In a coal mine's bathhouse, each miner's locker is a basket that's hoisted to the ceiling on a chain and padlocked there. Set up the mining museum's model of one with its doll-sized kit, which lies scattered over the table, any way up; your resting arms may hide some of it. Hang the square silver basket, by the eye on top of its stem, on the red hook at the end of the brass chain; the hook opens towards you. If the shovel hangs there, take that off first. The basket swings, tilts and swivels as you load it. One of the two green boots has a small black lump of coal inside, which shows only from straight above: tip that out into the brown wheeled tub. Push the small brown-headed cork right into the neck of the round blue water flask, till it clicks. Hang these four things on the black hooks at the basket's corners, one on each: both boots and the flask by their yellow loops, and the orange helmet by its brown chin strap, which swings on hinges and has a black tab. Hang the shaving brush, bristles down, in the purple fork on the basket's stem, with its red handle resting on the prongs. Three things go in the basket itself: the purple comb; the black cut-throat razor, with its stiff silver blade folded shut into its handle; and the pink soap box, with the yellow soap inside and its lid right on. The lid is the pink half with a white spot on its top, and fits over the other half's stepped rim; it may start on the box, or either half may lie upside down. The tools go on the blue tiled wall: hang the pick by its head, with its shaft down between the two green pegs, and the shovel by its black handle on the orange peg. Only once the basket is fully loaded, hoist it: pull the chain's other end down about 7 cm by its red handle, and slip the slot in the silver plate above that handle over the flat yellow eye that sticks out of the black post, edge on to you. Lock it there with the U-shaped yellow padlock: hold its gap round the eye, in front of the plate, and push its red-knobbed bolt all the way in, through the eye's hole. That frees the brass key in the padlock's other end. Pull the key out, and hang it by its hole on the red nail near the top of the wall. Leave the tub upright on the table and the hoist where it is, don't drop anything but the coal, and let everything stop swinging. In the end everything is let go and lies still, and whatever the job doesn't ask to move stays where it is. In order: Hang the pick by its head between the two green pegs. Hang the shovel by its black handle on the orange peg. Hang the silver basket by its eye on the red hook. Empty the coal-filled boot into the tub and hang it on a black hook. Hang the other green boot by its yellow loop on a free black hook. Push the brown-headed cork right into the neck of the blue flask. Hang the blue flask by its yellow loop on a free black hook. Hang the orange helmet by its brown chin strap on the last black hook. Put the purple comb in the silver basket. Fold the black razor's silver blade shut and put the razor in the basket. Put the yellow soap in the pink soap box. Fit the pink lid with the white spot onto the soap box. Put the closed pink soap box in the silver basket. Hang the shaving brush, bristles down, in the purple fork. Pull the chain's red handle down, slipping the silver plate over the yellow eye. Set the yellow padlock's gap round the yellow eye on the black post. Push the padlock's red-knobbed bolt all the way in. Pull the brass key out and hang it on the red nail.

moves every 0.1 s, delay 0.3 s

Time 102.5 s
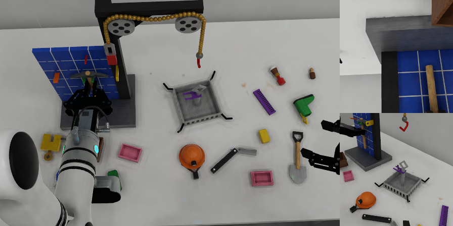C566 R561662310438559552565500576062e629565251 L457669343497533594400499497008e451590278

L500500500500500501514
L500500500500500501509
L500500500500500500507
hold
hold
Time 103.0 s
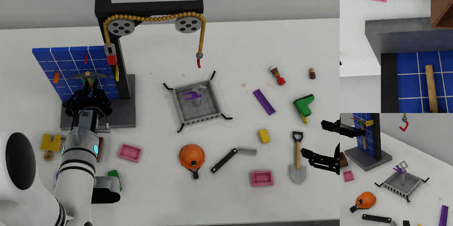C566 R561662310438559552565500576062e629565251 L457669343497534594400499497017e450590278

hold
L500497493
L500495487
L500496486
